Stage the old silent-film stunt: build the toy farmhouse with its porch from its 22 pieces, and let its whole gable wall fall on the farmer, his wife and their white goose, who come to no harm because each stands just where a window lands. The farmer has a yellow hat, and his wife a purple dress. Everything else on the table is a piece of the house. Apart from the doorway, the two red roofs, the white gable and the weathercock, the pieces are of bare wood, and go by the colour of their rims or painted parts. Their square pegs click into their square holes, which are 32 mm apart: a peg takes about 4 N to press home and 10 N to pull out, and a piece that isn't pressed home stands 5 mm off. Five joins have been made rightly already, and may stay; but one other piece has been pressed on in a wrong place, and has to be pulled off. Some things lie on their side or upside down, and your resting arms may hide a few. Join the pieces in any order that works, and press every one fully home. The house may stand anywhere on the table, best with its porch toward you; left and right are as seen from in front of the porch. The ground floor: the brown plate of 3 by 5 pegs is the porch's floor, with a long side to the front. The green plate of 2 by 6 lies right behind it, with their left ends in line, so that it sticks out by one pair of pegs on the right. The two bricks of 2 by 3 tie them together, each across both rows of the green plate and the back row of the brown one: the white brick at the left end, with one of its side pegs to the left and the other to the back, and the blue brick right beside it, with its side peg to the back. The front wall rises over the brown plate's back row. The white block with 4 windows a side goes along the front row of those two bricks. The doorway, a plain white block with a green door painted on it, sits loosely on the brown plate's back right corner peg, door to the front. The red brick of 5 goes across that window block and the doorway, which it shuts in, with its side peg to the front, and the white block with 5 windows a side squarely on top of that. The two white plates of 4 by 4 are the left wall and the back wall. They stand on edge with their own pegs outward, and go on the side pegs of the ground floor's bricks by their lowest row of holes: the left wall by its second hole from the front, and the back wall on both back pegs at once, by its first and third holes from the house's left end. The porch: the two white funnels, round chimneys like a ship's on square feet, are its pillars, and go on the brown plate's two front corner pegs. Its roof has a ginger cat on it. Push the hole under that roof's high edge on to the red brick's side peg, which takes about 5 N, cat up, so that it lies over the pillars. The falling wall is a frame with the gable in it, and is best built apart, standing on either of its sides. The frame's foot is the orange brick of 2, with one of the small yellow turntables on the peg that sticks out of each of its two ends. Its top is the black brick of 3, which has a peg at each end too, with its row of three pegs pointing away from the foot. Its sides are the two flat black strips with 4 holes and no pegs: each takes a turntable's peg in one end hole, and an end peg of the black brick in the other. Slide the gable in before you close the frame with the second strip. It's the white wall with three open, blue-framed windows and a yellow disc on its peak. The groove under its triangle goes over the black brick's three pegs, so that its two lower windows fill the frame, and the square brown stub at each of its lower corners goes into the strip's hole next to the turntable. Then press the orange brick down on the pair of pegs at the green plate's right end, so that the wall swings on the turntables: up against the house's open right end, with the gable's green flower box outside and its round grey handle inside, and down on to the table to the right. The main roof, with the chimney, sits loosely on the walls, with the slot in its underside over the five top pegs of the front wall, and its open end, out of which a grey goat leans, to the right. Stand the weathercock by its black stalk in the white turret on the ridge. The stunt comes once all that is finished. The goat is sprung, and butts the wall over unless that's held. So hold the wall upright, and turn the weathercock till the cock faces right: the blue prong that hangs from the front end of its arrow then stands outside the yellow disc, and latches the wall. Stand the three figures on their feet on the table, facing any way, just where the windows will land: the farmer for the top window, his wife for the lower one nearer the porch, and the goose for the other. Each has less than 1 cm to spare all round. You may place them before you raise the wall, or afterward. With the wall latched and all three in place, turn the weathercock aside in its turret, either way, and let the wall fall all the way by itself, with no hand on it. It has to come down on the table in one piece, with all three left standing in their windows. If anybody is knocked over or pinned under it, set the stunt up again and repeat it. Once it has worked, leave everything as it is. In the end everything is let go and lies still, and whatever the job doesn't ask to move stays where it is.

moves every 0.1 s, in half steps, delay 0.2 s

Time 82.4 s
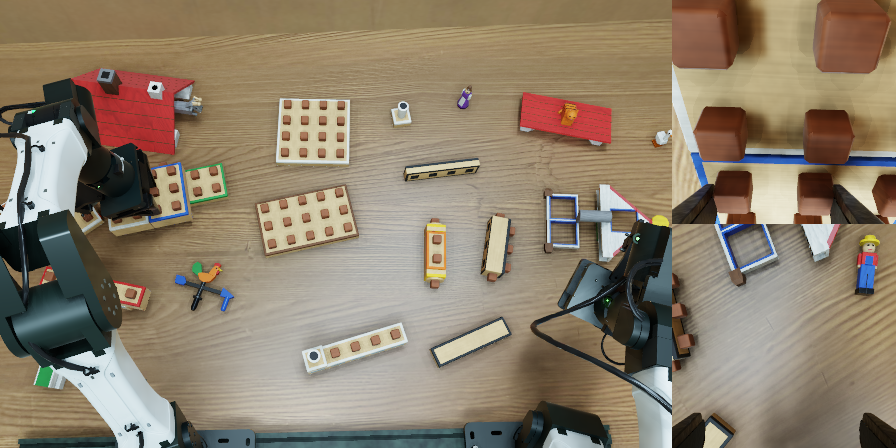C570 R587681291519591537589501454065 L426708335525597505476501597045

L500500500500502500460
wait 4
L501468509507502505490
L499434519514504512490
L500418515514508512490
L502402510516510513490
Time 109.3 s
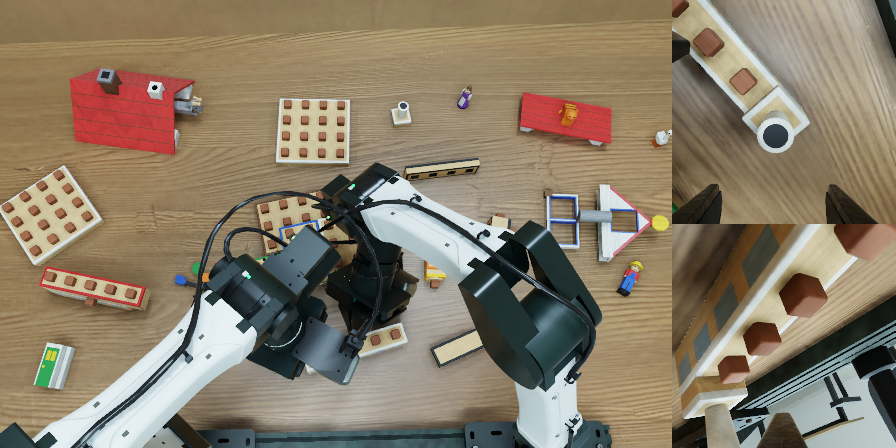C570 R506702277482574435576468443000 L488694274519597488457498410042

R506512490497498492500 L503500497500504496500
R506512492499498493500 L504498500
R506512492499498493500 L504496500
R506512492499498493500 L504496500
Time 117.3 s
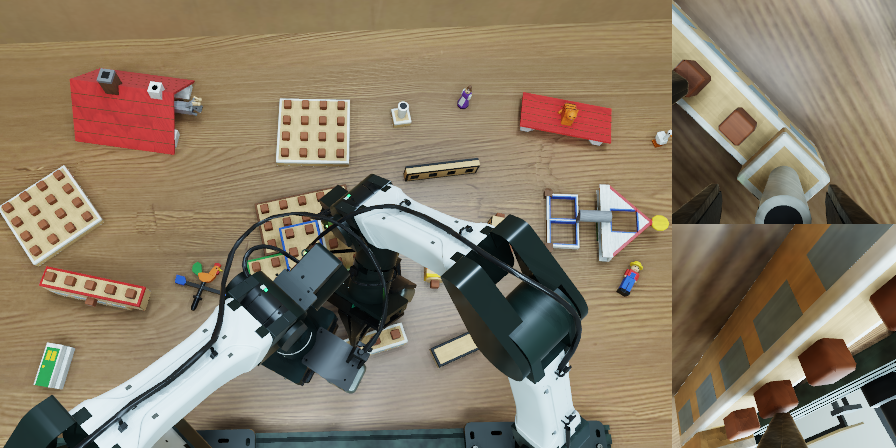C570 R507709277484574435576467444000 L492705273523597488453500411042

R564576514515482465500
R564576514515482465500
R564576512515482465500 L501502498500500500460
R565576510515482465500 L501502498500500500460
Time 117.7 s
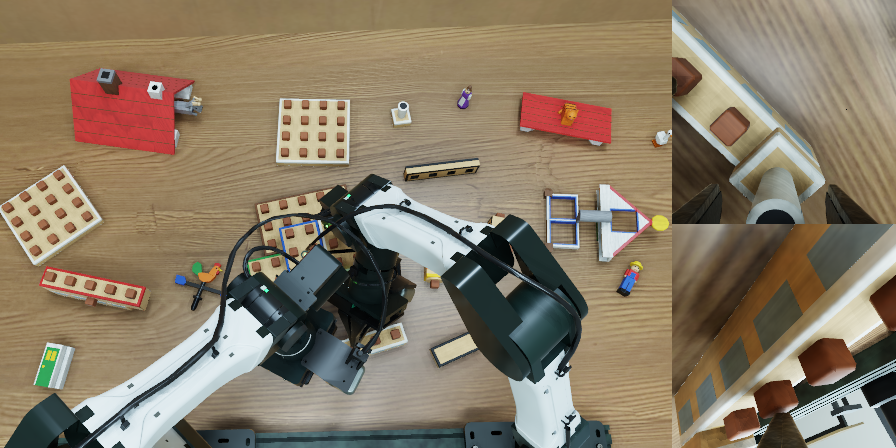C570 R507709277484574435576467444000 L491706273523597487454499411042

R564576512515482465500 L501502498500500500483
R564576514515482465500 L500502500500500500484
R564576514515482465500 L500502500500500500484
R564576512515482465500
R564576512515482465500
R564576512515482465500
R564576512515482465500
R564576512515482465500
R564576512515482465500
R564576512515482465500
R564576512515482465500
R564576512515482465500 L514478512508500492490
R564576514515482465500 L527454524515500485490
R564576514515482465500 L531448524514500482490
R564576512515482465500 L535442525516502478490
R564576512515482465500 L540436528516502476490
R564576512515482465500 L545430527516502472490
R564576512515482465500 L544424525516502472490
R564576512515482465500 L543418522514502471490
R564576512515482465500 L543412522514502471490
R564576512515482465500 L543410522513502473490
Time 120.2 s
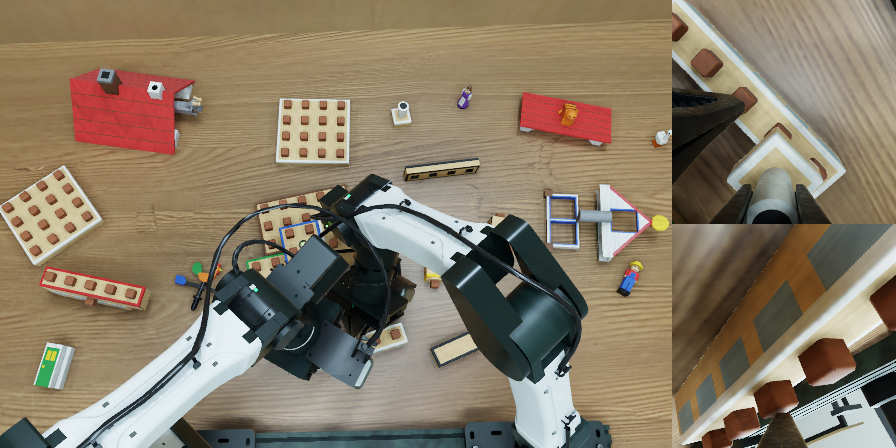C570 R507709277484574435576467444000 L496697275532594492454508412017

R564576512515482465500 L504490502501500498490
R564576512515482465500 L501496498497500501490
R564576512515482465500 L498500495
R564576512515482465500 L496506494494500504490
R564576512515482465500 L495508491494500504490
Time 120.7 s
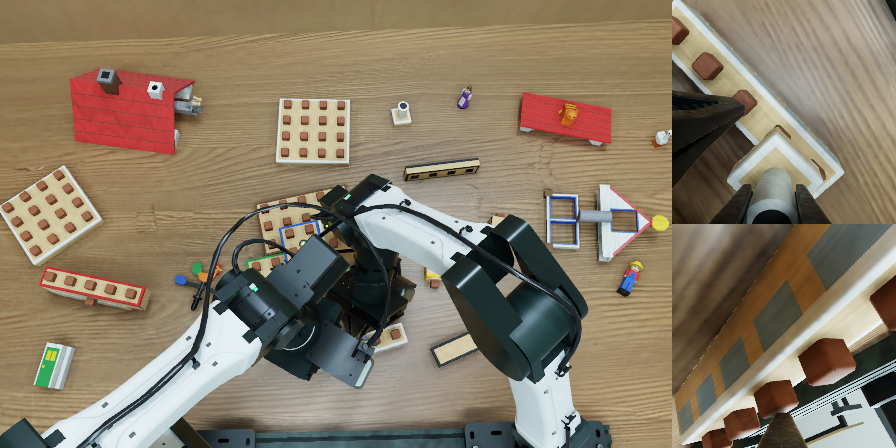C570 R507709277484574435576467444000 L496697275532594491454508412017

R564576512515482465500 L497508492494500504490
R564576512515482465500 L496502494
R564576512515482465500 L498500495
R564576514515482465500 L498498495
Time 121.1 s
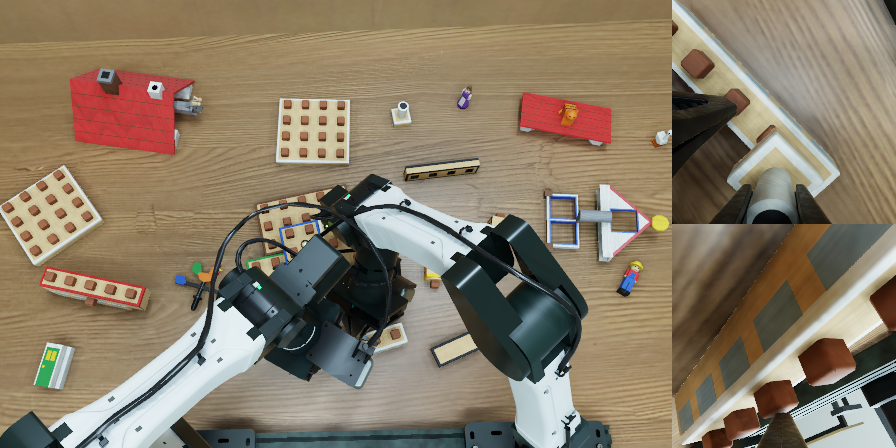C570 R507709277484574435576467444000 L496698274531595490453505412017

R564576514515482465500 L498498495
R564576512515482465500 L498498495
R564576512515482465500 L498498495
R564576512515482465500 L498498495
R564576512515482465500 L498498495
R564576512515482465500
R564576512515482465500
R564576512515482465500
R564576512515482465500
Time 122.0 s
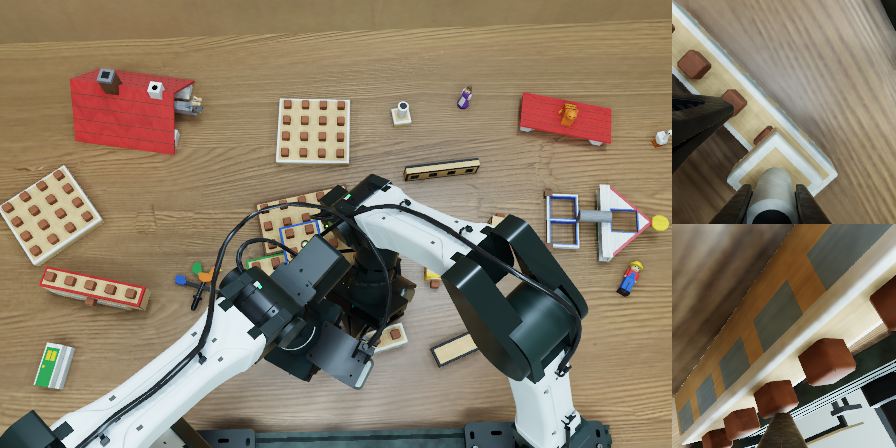C570 R507709277484574435575467444000 L496698274531594489453505412017

R564576514515482465500
R545552521519482475500 L500470511507494499490
R528528527521484487500 L498444521514488497490
R519514523516486492500 L490430520514474497490
R509500519514490497500 L479426515513462499490
R500478515511494505500 L455434503506444507490
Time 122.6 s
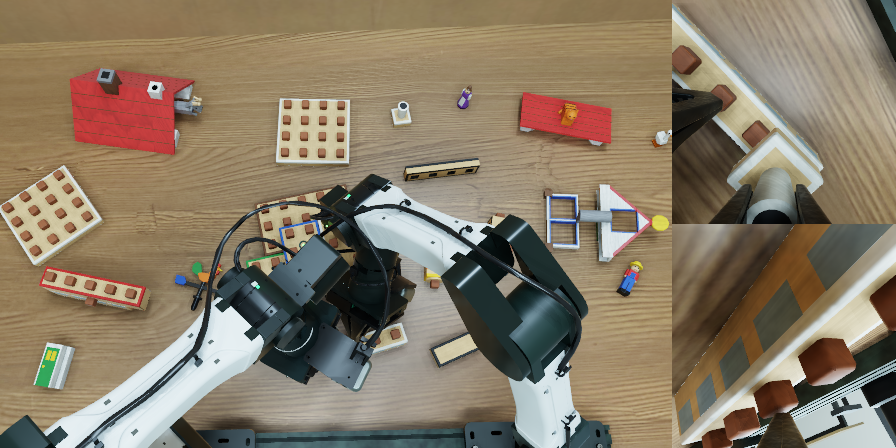C570 R507709277484574435576467444000 L494695273530595489455503411017

R489454511506498511500 L440436499501430509490
R485432509508498516500 L438440502500418511490
R482412506507500520500 L440446508502412510490
R498414506514496523500 L450456522502408512490
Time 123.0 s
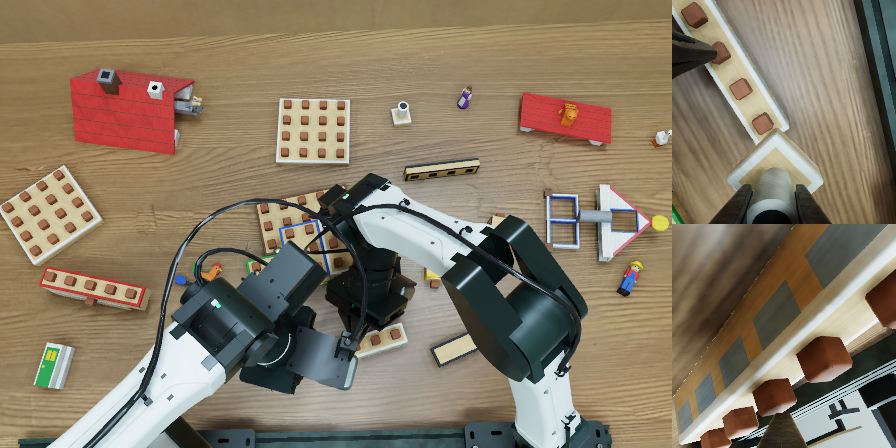C570 R507708277486575435576466444000 L486686269527596494479499402017

R516426504518492525500 L456464533502404512490
R520440510529482534500 L471480555499402513490
R521454513538474544500 L481492570498402514490
R519462517548466551500 L484496576498402514490
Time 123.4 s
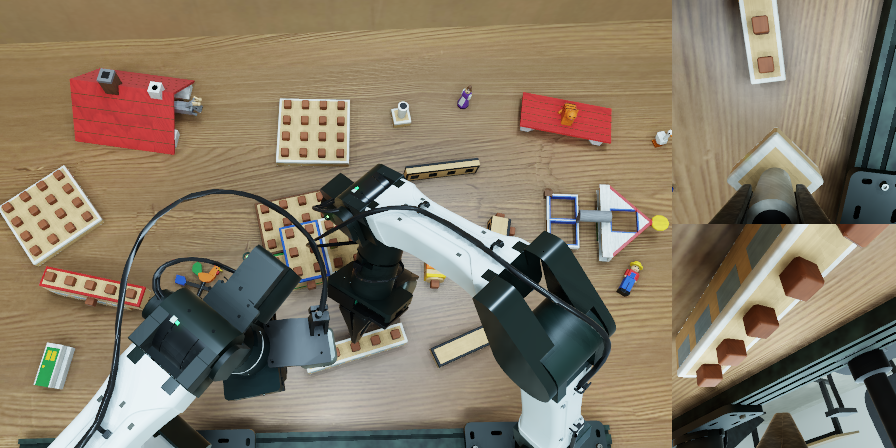C570 R507698277481577439580476445000 L479681270522598500522495403017

R522466516554462553500 L484494576503402514490
R525468513559458551500 L481486577509402510490
R525470513562456550500 L478484578511402511490
R526472511563454546500 L475486576513402510490
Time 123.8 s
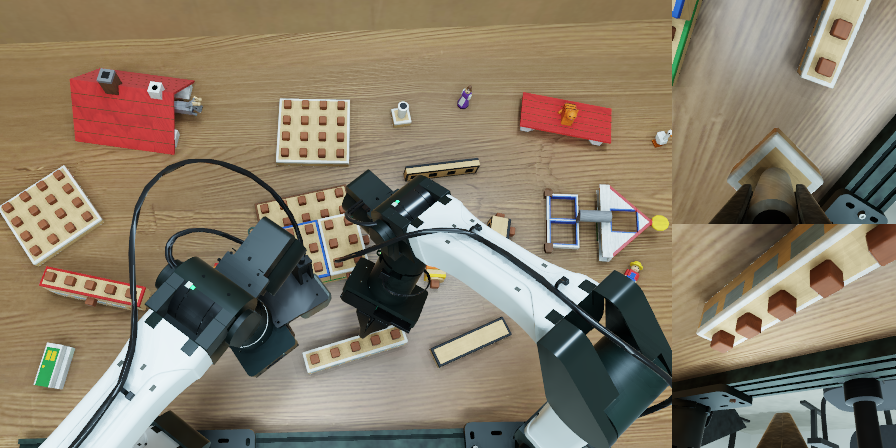C570 R509694279469584455589509455000 L477682278513599502564494423017

R526474511565454542500 L474488578513402510490
R523478518569454537500 L472488577516402509490
R519480523572454535500 L469488578516402509490
R505490539574454531500 L468488576518402510490
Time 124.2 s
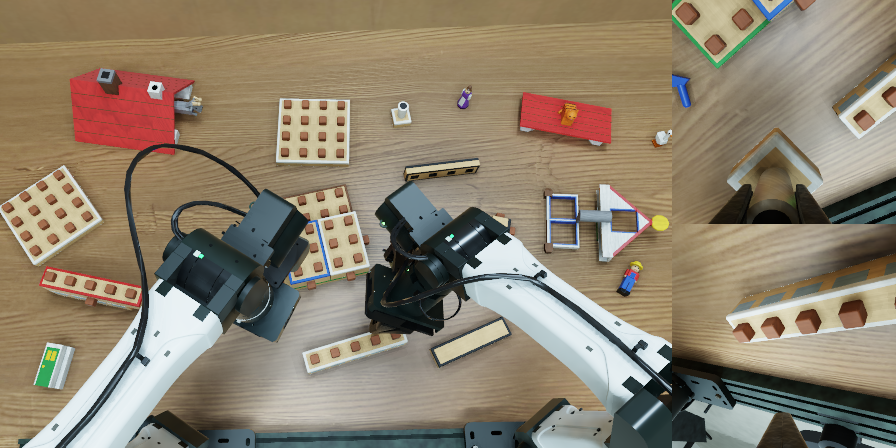C570 R512691281454585475589542483000 L475681287505600507592498460017

R498496551575456527500 L468486577520402508490
R487518566572458519500 L469490585522404509490
R484534576568458513500 L470494592524404510490
R481534581570460510500 L478504606524408510490
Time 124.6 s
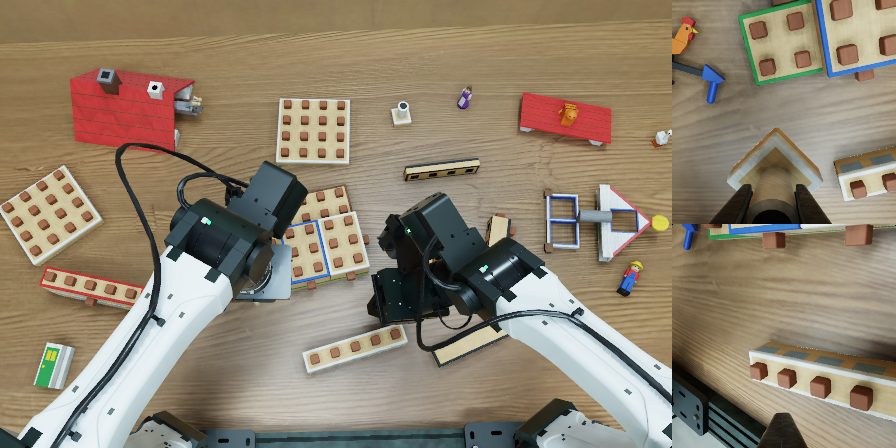C570 R511691287443582494580558516000 L472682294498599510600502500017

R484534580571462506500 L480510615525410508490
R486518574574464505500 L485522628525416508490
R490510572576468504500 L485530635525418508490
R494506567578470500500 L485542628525424508490
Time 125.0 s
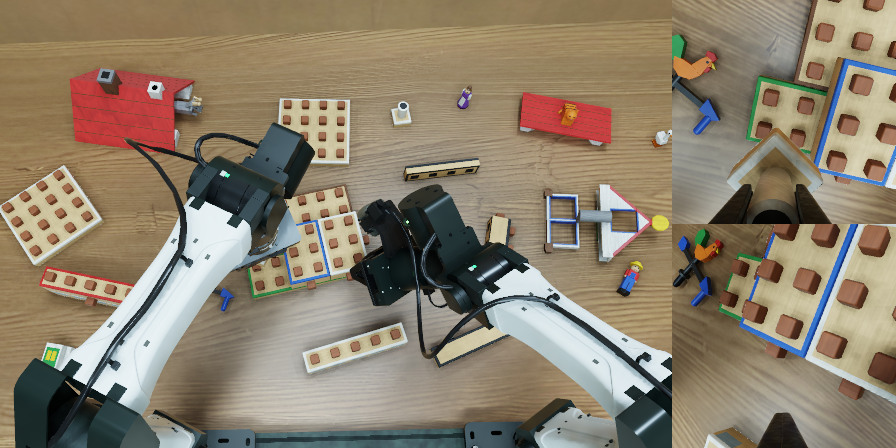C570 R504695303432572516566550556000 L471685310489598513588504548017

R501506561577474497500 L484548621524430510490
R504504552570478494500 L482546599522442509490
R508502542561482493500 L480546585520452508490
R509502530545486491500 L474546546512466512490
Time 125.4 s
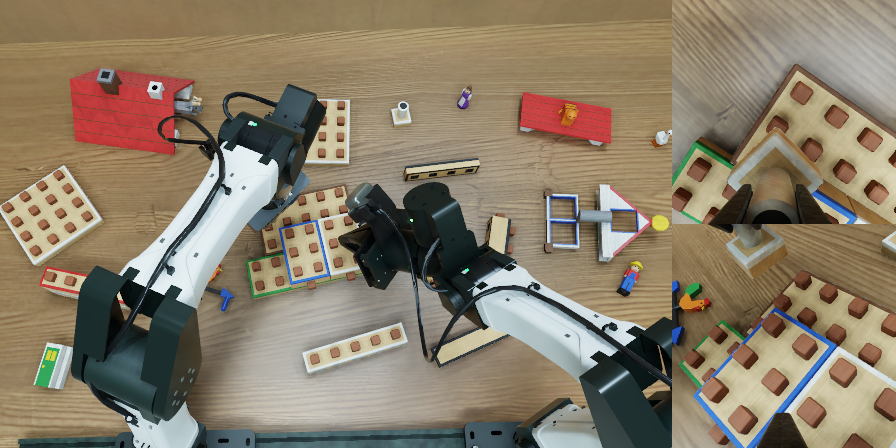C570 R500695315424556533553523581000 L472695328482597515566501575017

R511502520534490492500 L472548521505476513490
R505502509519494495500 L475532509505486513490
R501502498508496497500 L474524504504490512490
R501502498 L481516505501496509490
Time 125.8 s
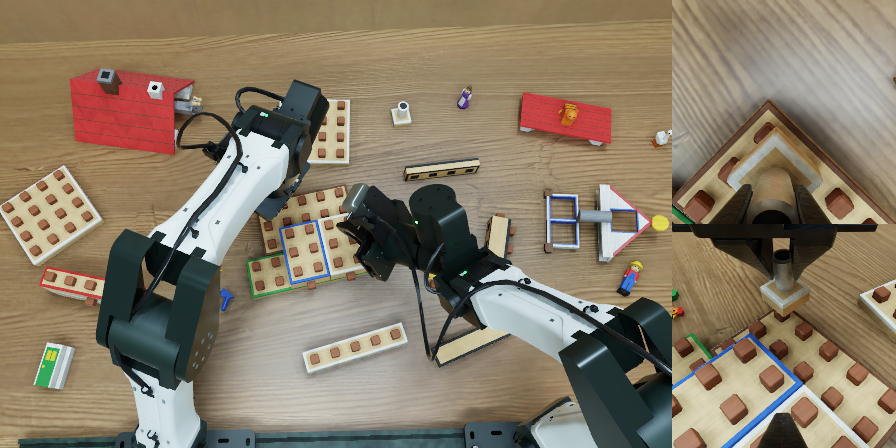C570 R500694319422549540547503588000 L471703334479597515554499584017

L489514506500500506490
R504500500 L487512505
R504502500 L487510505
R504500500 L489508506
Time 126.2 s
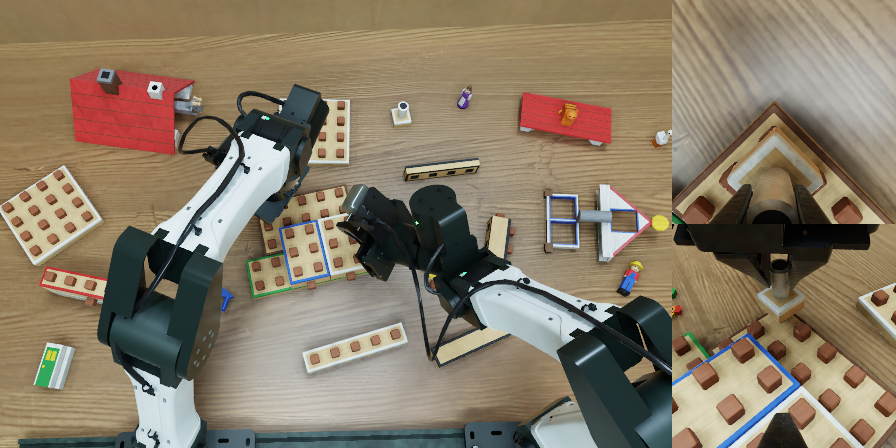C570 R500694320422548540547502588000 L471704334478597514553500585017

R504502500 L489508506
R504502500 L487508505
R504502500 L487508505
R504502500 L487508505
R504502500 L487508505
R504500502 L487508505
L487508505
L488508504
L490504502
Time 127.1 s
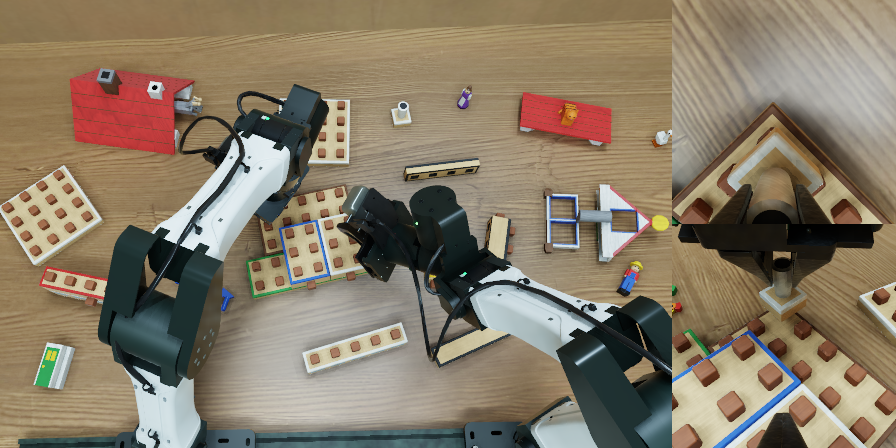C570 R500695319422549540546501589000 L471705334478597514552500585017

L495500502
L497498503
L497498503
L497498503
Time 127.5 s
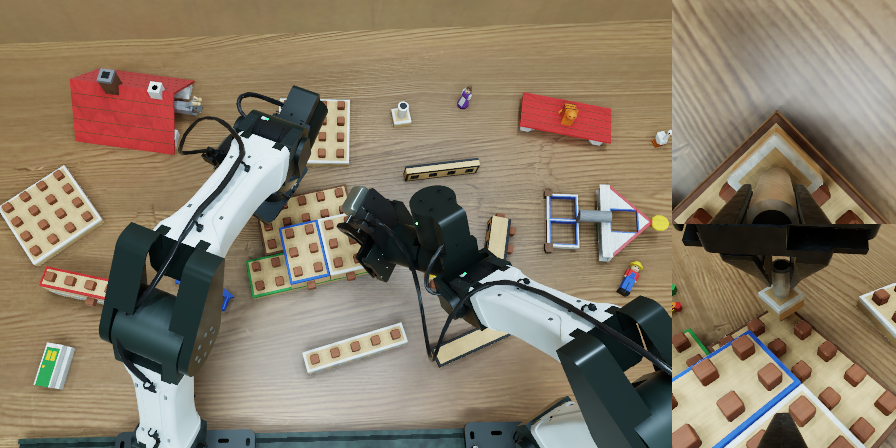C570 R500695319422549540546501589000 L470706334477596514552501585017

L497498503
L497498503
hold
hold
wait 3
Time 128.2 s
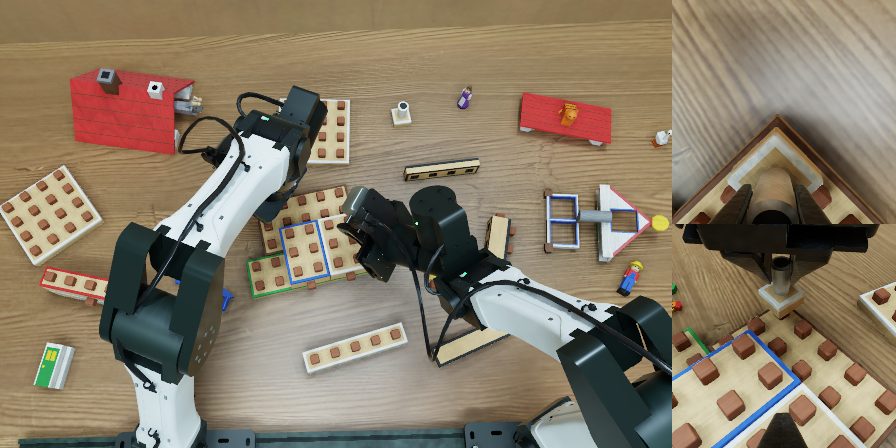C570 R500695319422549540546501589000 L469706334476596514553501585017

L500502500
L499506502500500496490
L500508500
L500510496
L503508493
L505506493
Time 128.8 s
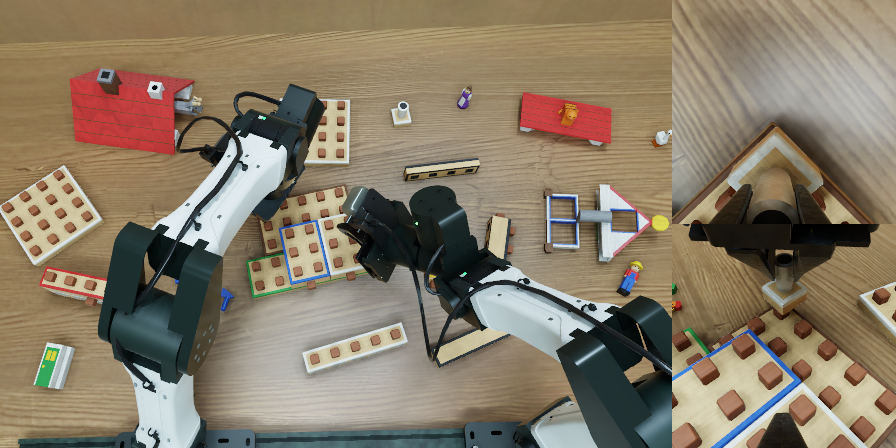C570 R500695319422549540546501589000 L469706336476596515552500585017

L505506493
L505506493
L505506493
L505506493
L505506493
L505504493
L506504496
L503502497
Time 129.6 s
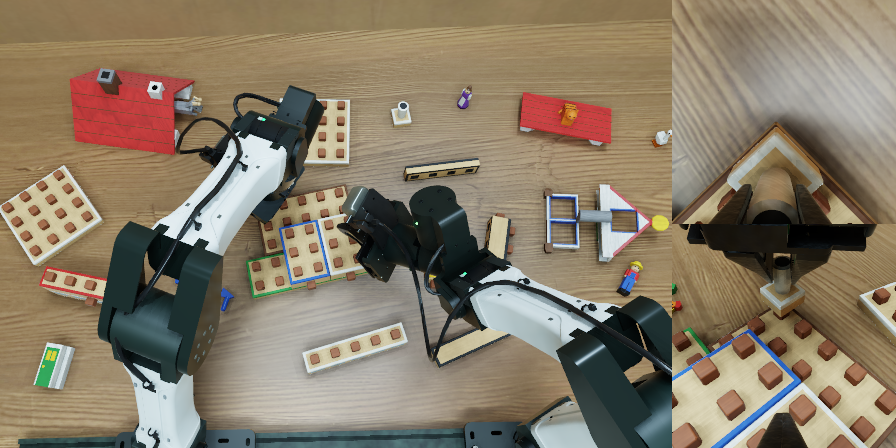C570 R500695319422549540546501589000 L469706335476596514552500585017

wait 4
L503502499
L503502499
L501504498
L500504500
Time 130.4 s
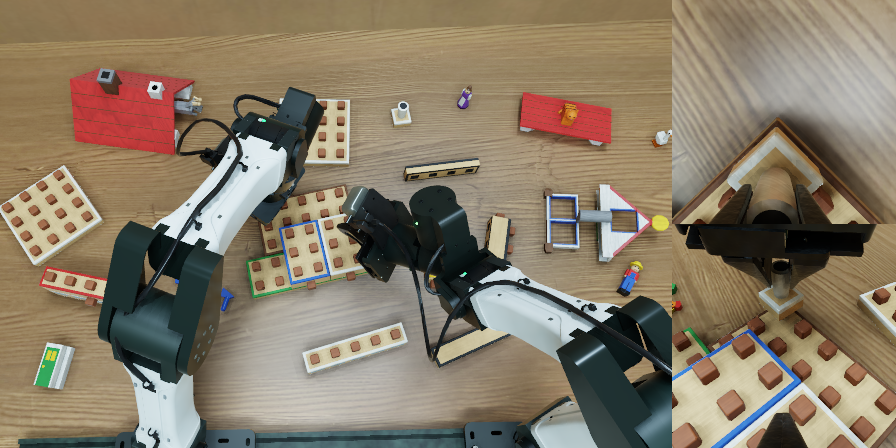C570 R500695319422549540546501589000 L469707335477596514552500585017

hold
hold
hold
hold
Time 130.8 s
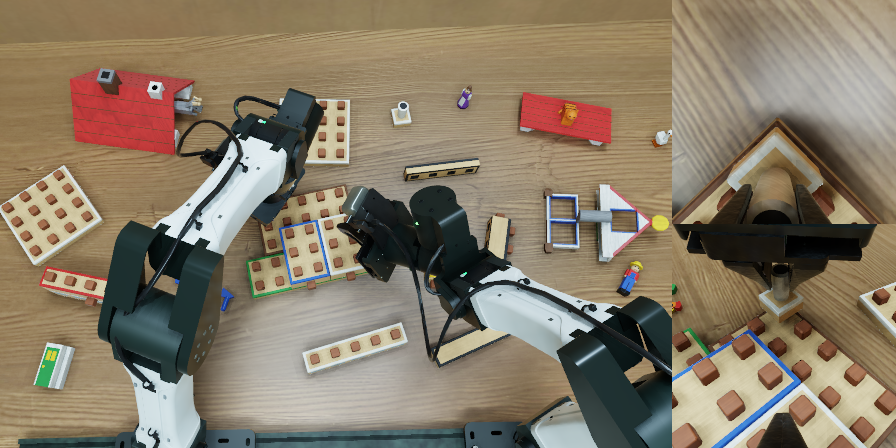C570 R500695319422549540546501589000 L469708335477596514552500585017

L501504498
L501506498
L502506496
L502506496
L501504498
L499502502
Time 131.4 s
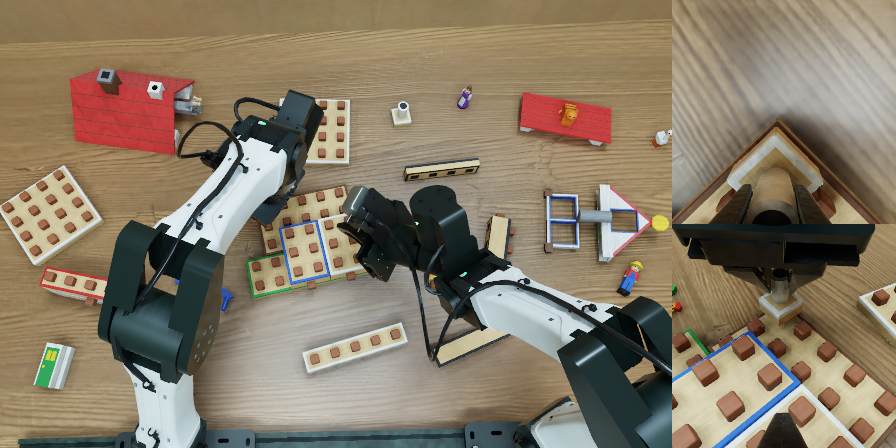C570 R500695319422549540546501589000 L469708334477596514553500585017

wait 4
L502512496496500498490
L502520490494500500490
L502528486492500499490
L502530484490500498490
L502534479488500497490
L504534476486500496490
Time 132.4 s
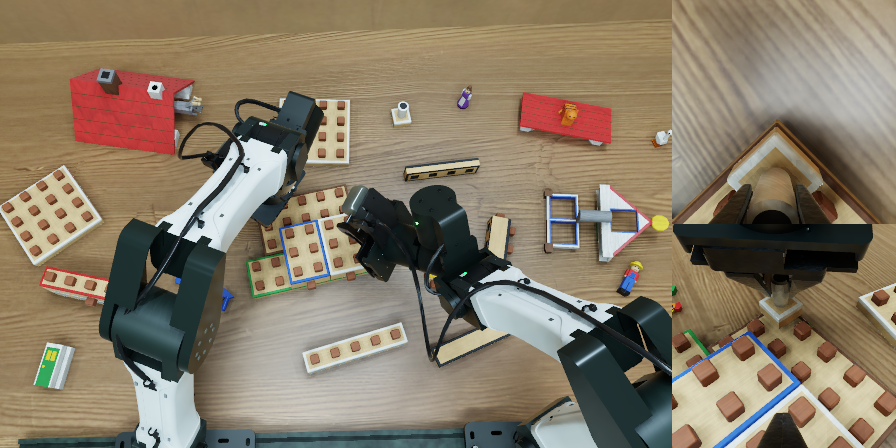C570 R500695319422549540546501589000 L469709335477596514553500585017

L503536473486500498490
L503540471484500498490
L502544468482500497490
L502542468482500497490
L504542469484500498490
L504544469484500498490
L502544468482500497490
L502544468482500497490
L504542469484500498490
L504544469484500498490
L504542469482500497490
L502522484490500498490
L501502498500500500490
L500502500500500500516
L501504498498500499516
L503504497498500499513
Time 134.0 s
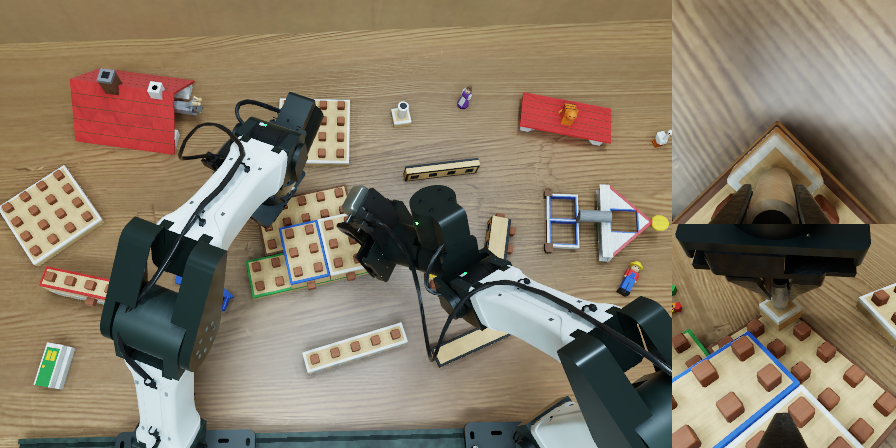C570 R500695319422549540546501589000 L469710334477597513552501585018

hold
hold
hold
hold
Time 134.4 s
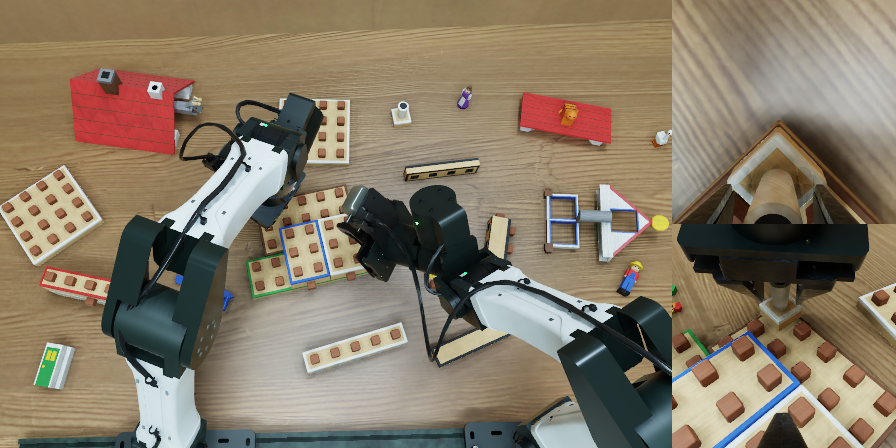C570 R500695319422549540546501589000 L469711334478597512552501585032

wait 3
R502486522500506500500 L498486510504500502500
R504472547500510500500 L496474520508500506500
R510466574497518497514 L499474523509500504500
R518476586490524494506 L498476521509500504500
R529492601481534488505 L498496504501500503500
R536506615474540485500 L499510491497500501500
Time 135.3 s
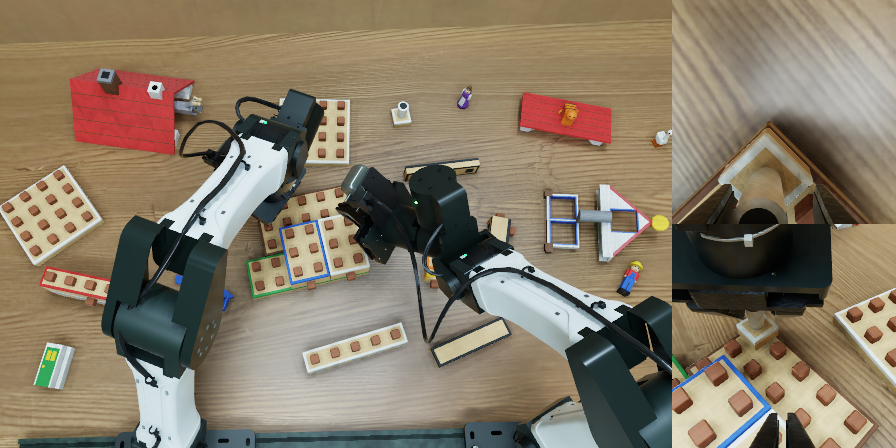C570 R500690325424549543549500587005 L469710335478597514552500585032

R549514627473546482512 L499510491
R558514631473550482510 L498508490
R570520627473552482516 L504472500506500500500
R579524622474554480512 L512436512515498500500
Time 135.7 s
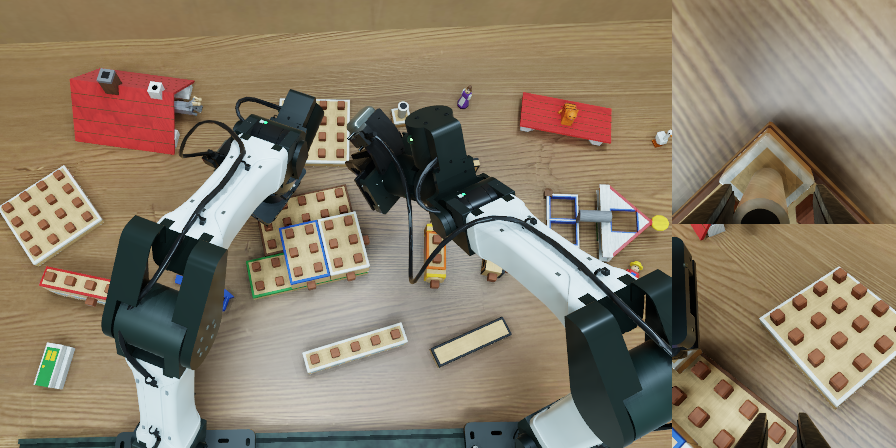C570 R504685342436560549563504577013 L469710335478597514552500585032

R587538612472554479514 L514420512518498499500
R594548607472554478509 L520406515520500498500
R589564594476550479507 L529398508523510501500
R583576580480546481500 L536396502526520504500
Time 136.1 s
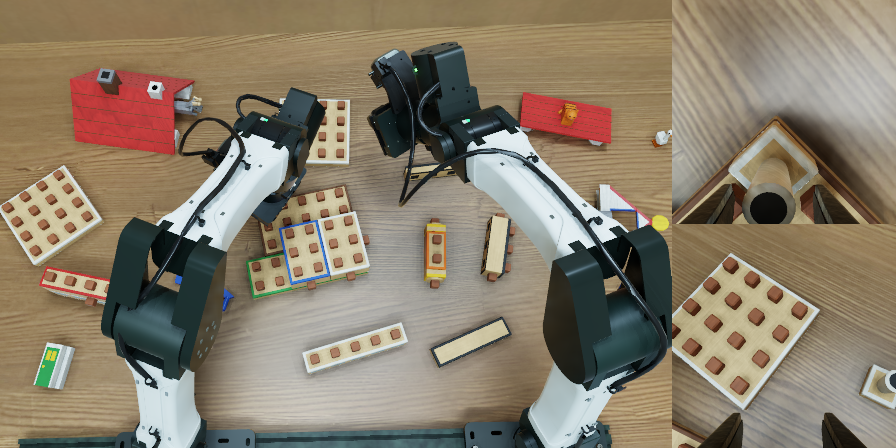C570 R517685363459575553583506556036 L470707335477597513552501585032

R564580559482536486500 L546414489528534510500
R551578545485528489500 L550430480531544515500
R531562530490518494500 L555442467535556521500
R519548523495512496500 L559446464537562526500
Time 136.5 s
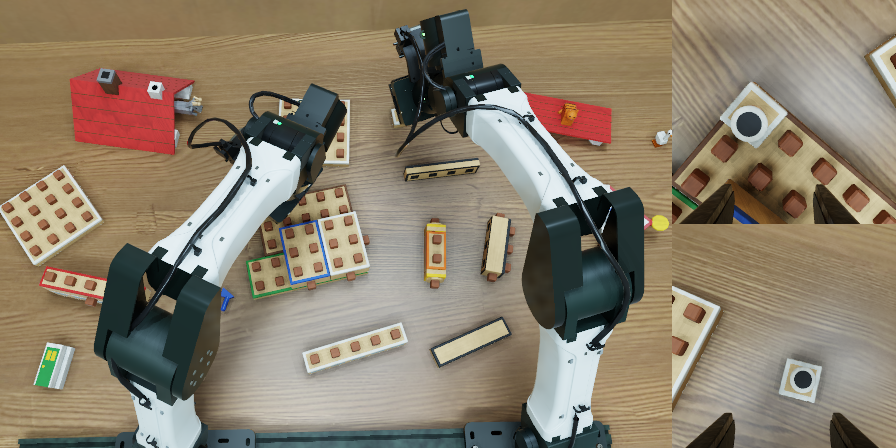C570 R528691375477582552593502538040 L477697333479595524562494578032

R504554502491506496500 L558444459540566528500
R496568483486502496500 L555442456544566529500
R495566485486502496500 L548448448545562532500
R500564485488502497500 L545452445547560533500
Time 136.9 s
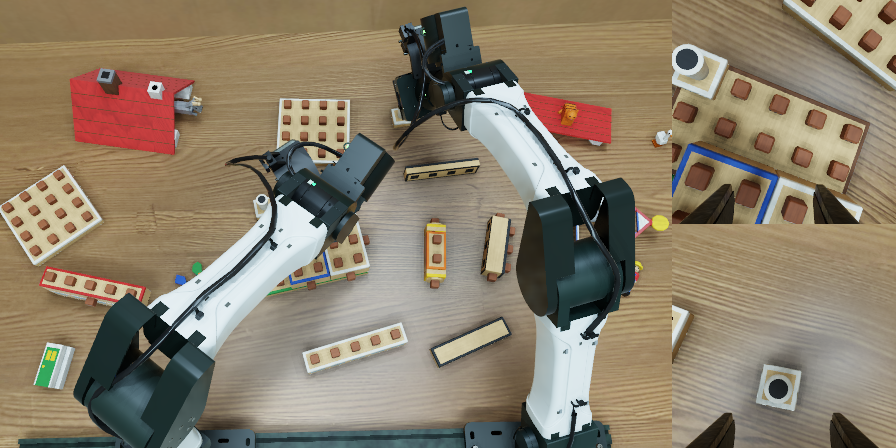C570 R530694378481583552594500534040 L490692327484586548585488551032

R499564487488502497500 L532458449544552529500
R500562485486502496500 L522462453540544528500
R499560487488502497500 L508466466531530524500
R499560487488502497500 L502470475525520519500
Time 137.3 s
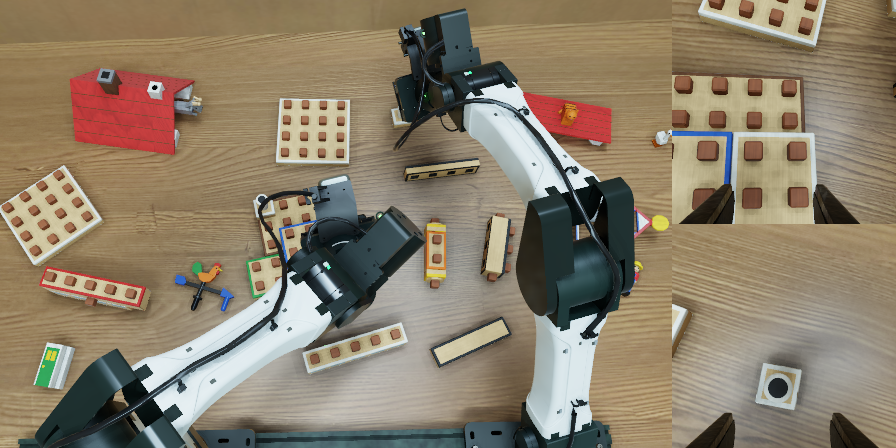C570 R530695378481583552594500534040 L500688317496572569598489518032

R499560487488502497500 L495490491512510514500
R499560487488502497500 L492508499502504510500
R499560487488502497500 L492508503501502507500
R499560487488502497500 L493506501
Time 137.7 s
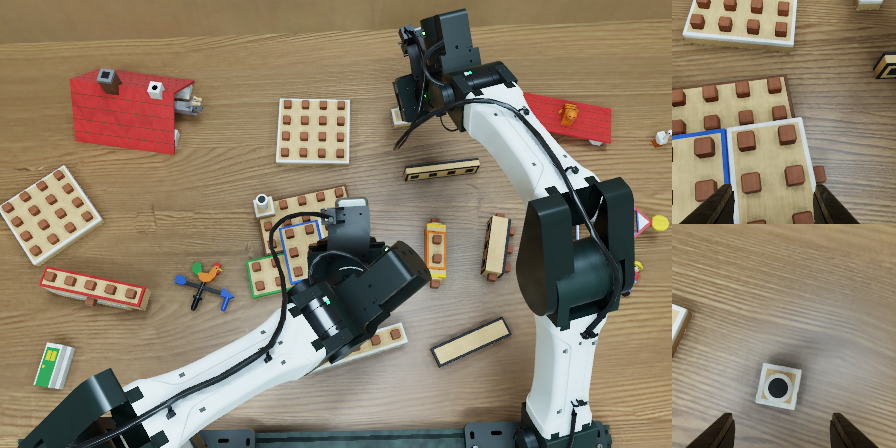C570 R530695378481583552594500534040 L502688313498567575600497505032

R501552487488502497500 L496504500
R499532491492502499500
R497510497
hold
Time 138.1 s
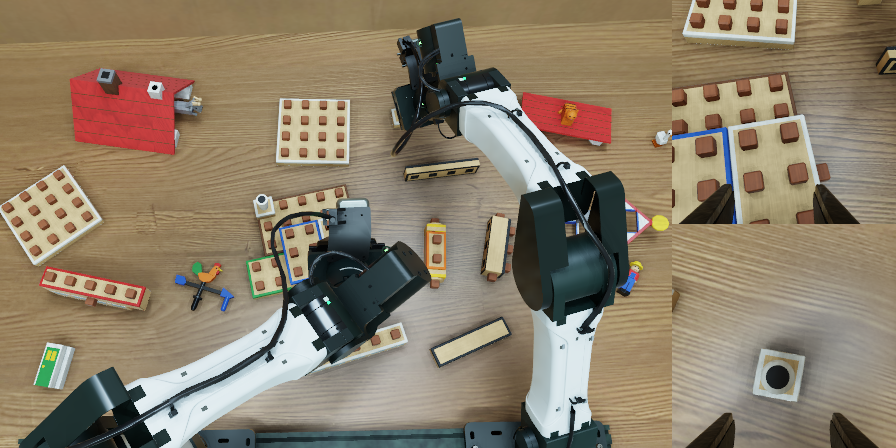C570 R530702376482586548594501533040 L502688313498567574600499504032

hold
hold
hold
L497496501
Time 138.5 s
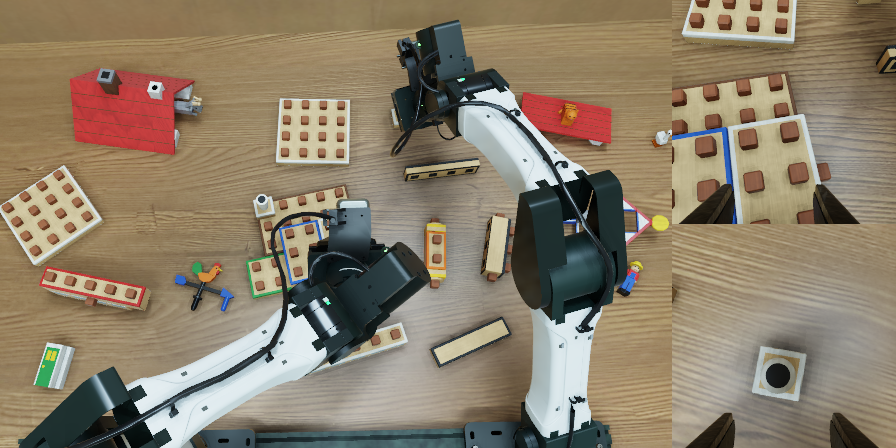C570 R530702376482586548595501533040 L502689313498567574600499504032

L497496501
hold
hold
hold
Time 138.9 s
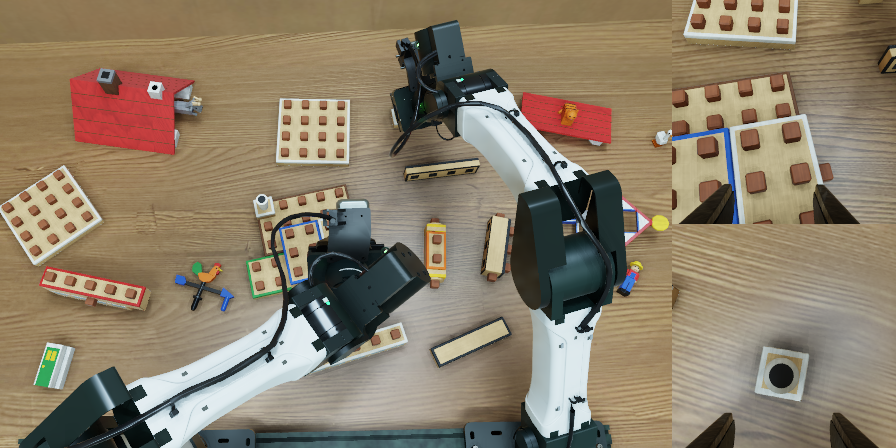C570 R530702376482586548595501533040 L502689313498567575600500504032

hold
R500500500500504500500
R498502499500510500500
R494490504502520501500
R492478510504528502500
R494480508503528503500
R496478514506524502500
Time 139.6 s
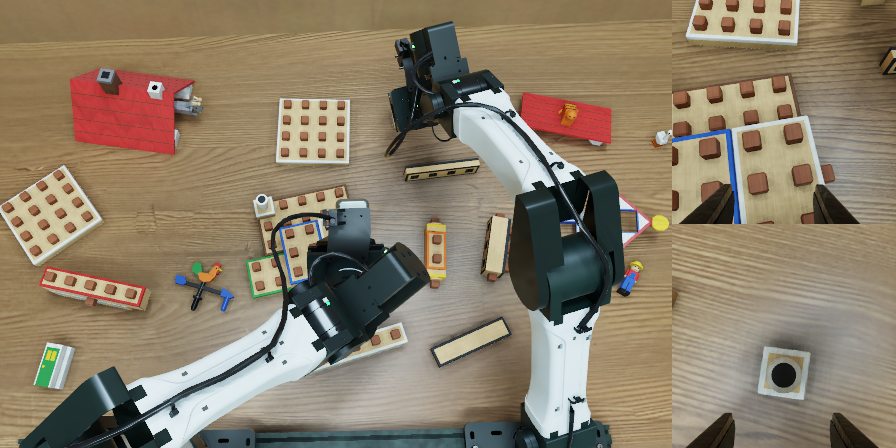C570 R529702375485587548596501528040 L501689313497566575600500504032

R504488512504518502500
R505494509502510501500
R504500506502506501500
R503504503
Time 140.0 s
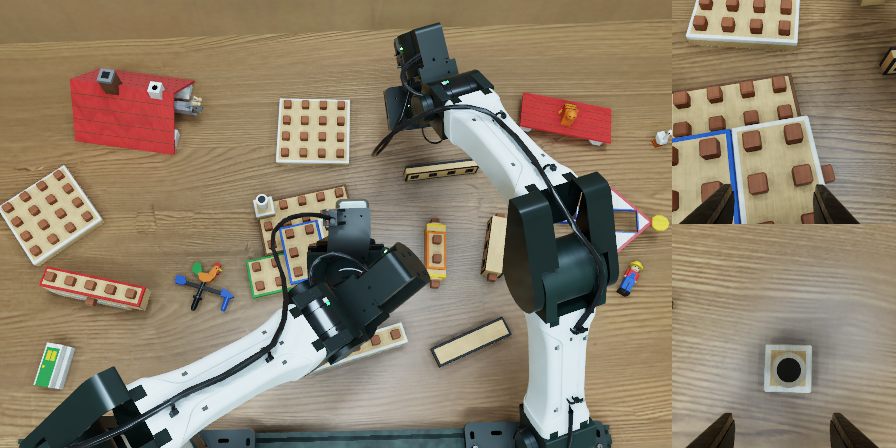C570 R529702375490587549598501517040 L501689313497566575600500504032

R504508502500502500500
R504508502
R504508502
R504506502
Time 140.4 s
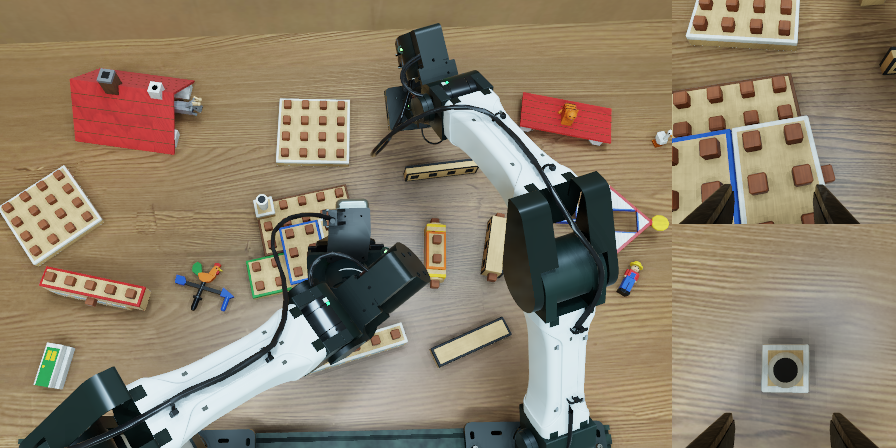C570 R529702375491587549599501516040 L501689313497566575600500504032

R504506502
R504506502
R504506502
R504506502
R504506502
R504504502
R504502502
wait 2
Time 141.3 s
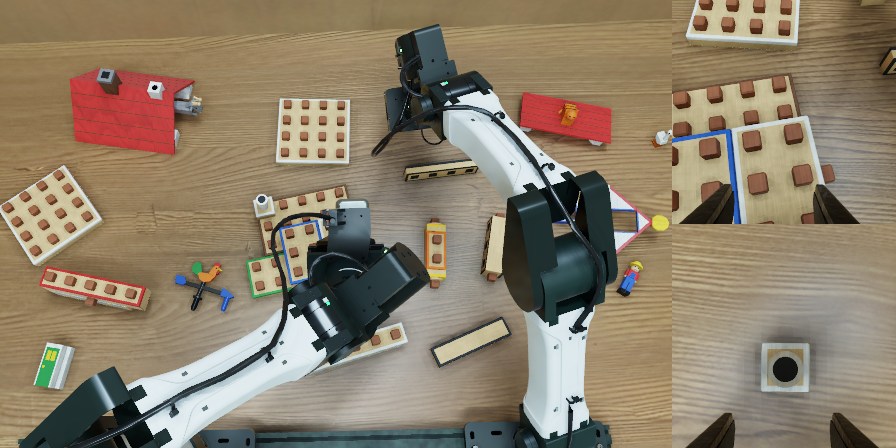C570 R529703375491587549599501516040 L501689313497566575600500504032

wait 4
R508490516504502500500
R512480533510504502500
R502494538509500504500
R496502542507496505500
R494512541505494504500
R490516539505494504500
R493502532507494505500
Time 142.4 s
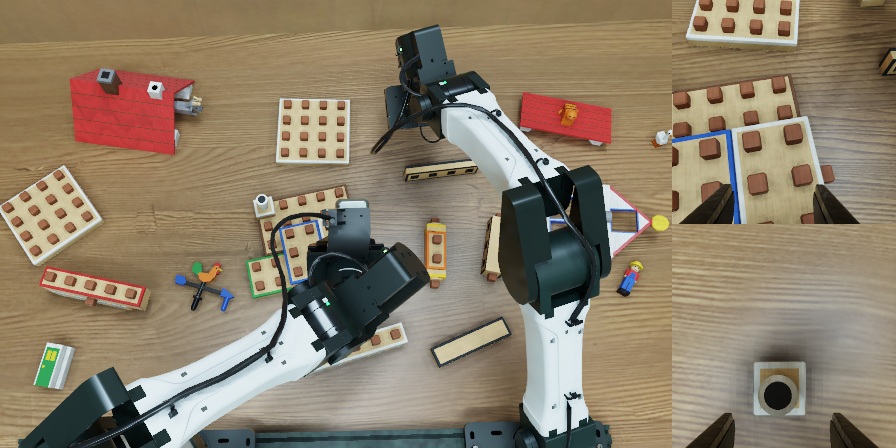C570 R529706379491586550599501515040 L501688313497566575600500504032

R499490528508496501500
R505482530509498499500
R502486522507498499500
R499492513504498500500
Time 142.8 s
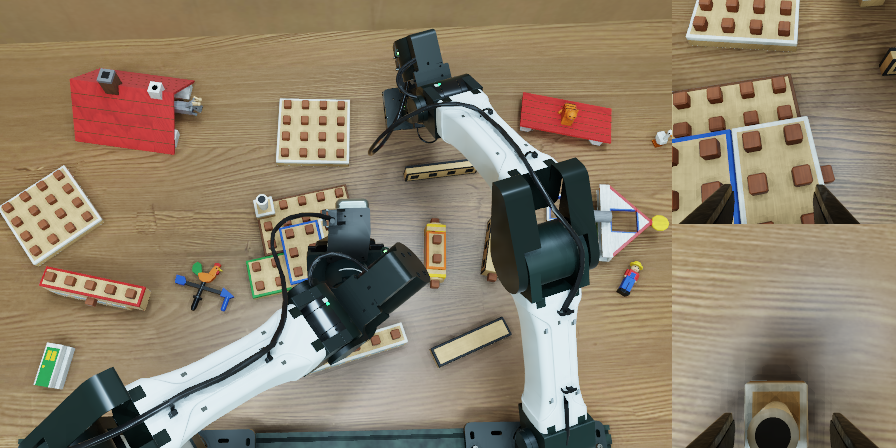C570 R529711381491586550599501515040 L501688313497566575600500504032

R498492506503498499500
R495494502500498500500
R494498498
R493504495498498499500
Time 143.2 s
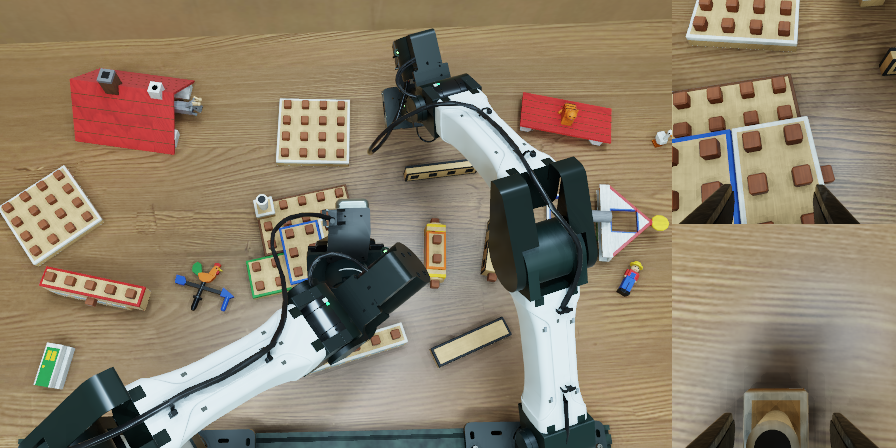C570 R529712382491586550599501515040 L501688313497566575600500504032

R494506493
R496506494
R496504494
R495502496
R496500498
R494500498
R494500498
R496500498
R496500498
R494500498
R494500498
R494500498
R494500498
R496500498
R496500498
R494500498
R496500498
R496500498
R496500498
R496500498
R496500498
R496500498
R496500498
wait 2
